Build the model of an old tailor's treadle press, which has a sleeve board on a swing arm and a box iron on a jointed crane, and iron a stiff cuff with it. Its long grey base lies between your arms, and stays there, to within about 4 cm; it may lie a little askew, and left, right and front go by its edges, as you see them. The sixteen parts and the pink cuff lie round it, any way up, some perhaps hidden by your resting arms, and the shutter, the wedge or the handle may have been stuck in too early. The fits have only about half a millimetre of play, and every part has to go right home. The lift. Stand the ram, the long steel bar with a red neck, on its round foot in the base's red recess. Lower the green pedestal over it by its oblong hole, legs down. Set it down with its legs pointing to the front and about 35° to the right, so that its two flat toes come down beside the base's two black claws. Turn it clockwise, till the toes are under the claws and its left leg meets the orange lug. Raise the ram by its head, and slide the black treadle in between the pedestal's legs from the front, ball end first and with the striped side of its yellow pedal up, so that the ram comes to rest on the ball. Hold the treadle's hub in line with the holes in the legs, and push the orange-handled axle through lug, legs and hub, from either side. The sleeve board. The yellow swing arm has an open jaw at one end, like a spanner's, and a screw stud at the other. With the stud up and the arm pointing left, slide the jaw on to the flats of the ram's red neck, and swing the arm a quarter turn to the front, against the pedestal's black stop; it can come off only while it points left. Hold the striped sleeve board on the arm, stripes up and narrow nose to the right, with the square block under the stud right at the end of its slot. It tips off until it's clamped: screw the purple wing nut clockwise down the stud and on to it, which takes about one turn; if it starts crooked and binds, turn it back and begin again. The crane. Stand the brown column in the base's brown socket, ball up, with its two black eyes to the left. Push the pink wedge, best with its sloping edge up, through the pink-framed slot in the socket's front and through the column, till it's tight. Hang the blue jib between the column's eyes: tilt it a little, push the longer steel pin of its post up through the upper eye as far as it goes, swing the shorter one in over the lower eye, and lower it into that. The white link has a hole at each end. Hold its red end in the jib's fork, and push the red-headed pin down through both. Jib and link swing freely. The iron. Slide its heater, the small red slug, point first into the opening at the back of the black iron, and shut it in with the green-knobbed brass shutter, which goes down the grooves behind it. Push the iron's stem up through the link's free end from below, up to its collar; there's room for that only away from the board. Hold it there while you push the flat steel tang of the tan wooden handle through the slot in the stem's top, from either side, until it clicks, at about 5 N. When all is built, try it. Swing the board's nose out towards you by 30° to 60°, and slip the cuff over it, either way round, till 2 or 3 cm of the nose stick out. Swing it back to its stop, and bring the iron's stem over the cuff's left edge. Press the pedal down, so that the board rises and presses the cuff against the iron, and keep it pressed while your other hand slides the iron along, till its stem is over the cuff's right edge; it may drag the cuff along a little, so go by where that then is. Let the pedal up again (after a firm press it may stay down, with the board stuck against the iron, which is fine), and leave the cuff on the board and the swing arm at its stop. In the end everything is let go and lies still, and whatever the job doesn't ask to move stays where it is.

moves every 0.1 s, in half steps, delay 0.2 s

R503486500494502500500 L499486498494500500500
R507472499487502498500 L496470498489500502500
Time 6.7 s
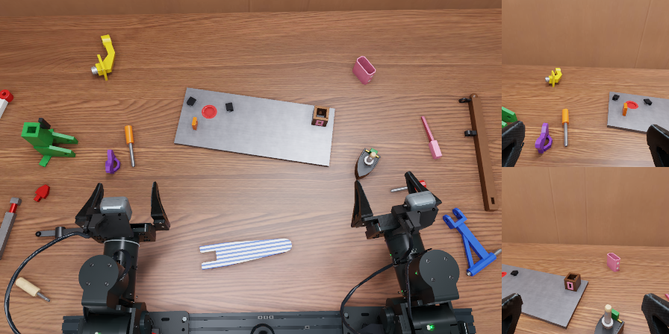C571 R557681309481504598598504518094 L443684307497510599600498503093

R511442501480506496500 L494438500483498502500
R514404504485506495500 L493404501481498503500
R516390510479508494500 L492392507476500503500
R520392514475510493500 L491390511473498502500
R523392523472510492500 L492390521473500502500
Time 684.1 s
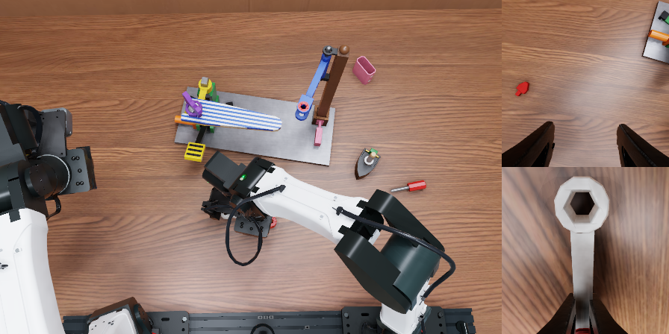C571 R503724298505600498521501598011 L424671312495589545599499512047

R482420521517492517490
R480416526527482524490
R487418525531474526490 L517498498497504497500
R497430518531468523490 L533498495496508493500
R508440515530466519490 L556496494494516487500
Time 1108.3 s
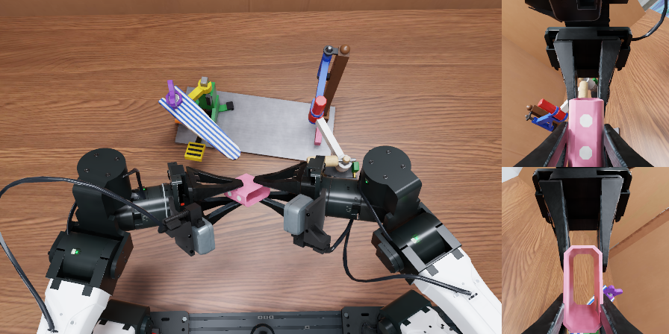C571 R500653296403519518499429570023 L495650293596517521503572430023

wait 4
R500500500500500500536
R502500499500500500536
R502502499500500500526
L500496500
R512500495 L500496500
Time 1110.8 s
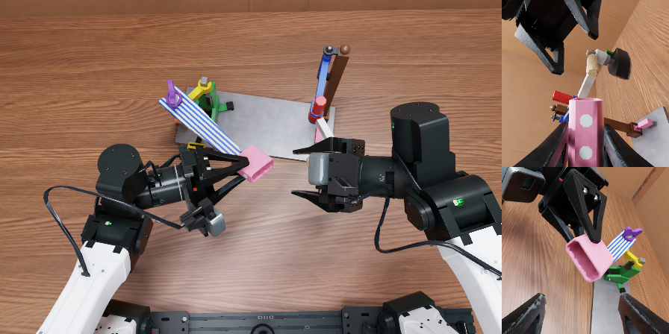C571 R516654304416550521505468594058 L498662307596506526503595470023

R519496537467522484500 L496566514538490510490
R518494532468522485500 L497560508535490509490
R516494531471522485500 L497558505532490509490
R514494525477518489500 L498556504519492507490
R513494521482514492500 L498556504508494506490
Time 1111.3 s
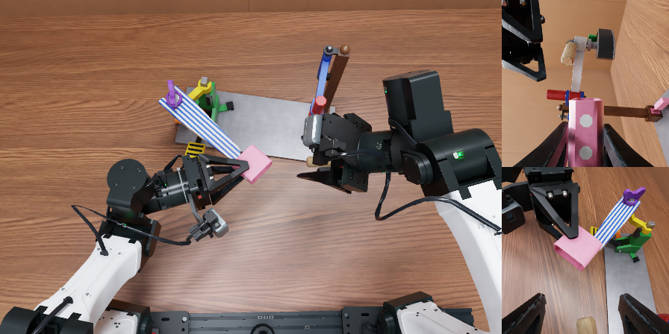C571 R519655310426565517515491598058 L497672309596500529500600498023

R510494515488510495500 L500554503501496504490
R506492510493506498500 L500548500
R505492506494504500500 L500542500
R504492502496504501500 L499534498
R503492500 L499530498
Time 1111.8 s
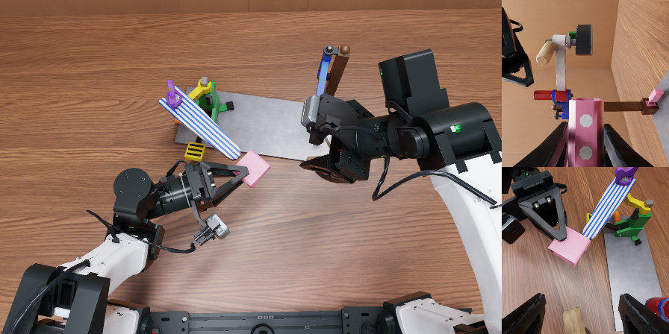C571 R520656313431571516520498598058 L497679310595500530499600503023

R502492499 L499530498
R502492499 L499532498
R502492499 L499534498
R502492499 L499528498
R502490499 L499522498
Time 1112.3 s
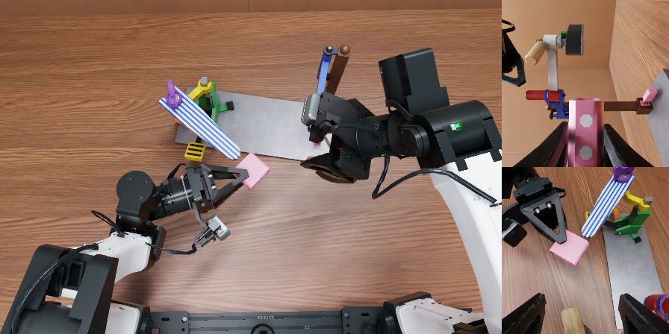C571 R521656313432571516522499598058 L497682310595500530499600503023

R502492499 L499516498
R499492498 L499514498
R499492498 L499514498
R499492498 L499514498
R499492498 L499514498
R499492498 L499514498
R499492498 L499514498
R499494498 L499510498
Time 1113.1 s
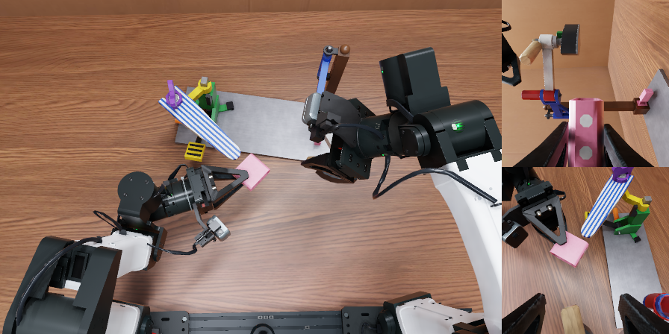C571 R521655314432571517522498598058 L497684310595501530499600502023

R499496498 L500506500
hold
hold
hold
R497498497
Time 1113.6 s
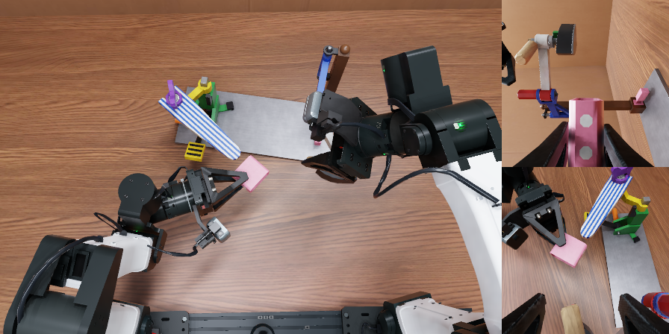C571 R521655314431571517522499597058 L497685310595501531498600502023

L502504506500496500490
L502504511501492502490
L501504513501492502490
L498504515501494502490
L497506518501494502490
L498502515
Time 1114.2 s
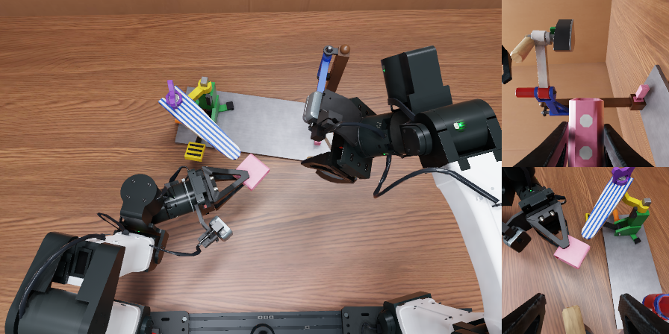C571 R521655313431570516522499598058 L497686311594502534497600502023

L498494513
L498490510
L498490510
L498490510
L498490510
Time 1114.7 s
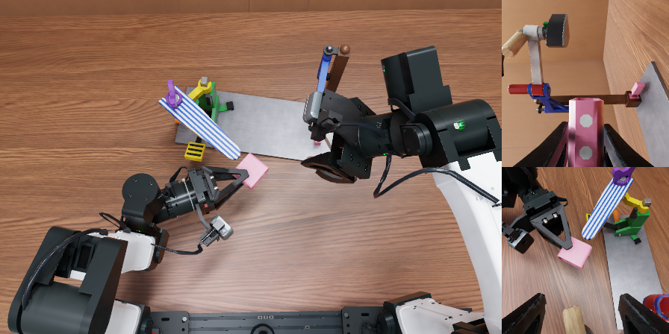C571 R521655313431570516522499598058 L497687312594503535496600502023

L498490510
L498490510
L498490510
L499490508
L499492508
L500494506
L498496504
L498496504
L498496504
L498496504
L498496504
L498496504
L498496504
L498496504
L498496504
L500496503
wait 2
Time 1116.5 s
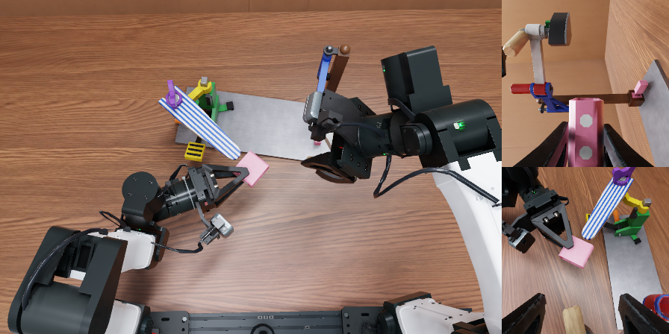C571 R521655313431570516522499598058 L497686312594502535497600503023

hold
L495500504
L492500509
L489502509
L489504509
L490504506
L491502505
L491502502
